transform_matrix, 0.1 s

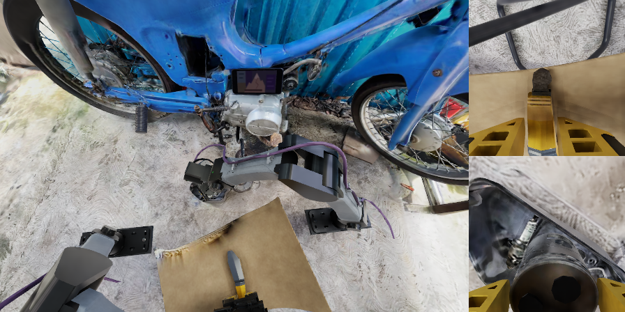R 172 58 87, 17 13 -98, 56 -83 -1, 57. L -157 -2 283, 20 -10 -97, -10 99 -12, 19. Camera -31 29 810, 41 -9 -91, -10 -99 5
right matrix: 0.812 0.560 0.167 0.172 0.545 -0.829 0.126 0.058 0.209 -0.011 -0.978 0.087; gripper: 0.057
left matrix: -0.975 -0.096 0.200 -0.157 -0.118 0.988 -0.104 -0.002 -0.187 -0.125 -0.974 0.283; gripper: 0.019

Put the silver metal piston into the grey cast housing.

right matrix: 0.812 0.560 0.162 0.167 0.551 -0.828 0.100 0.047 0.190 0.008 -0.982 0.067; gripper: 0.017
left matrix: -0.974 -0.115 0.194 -0.158 -0.136 0.986 -0.101 -0.004 -0.180 -0.125 -0.976 0.279; gripper: 0.000
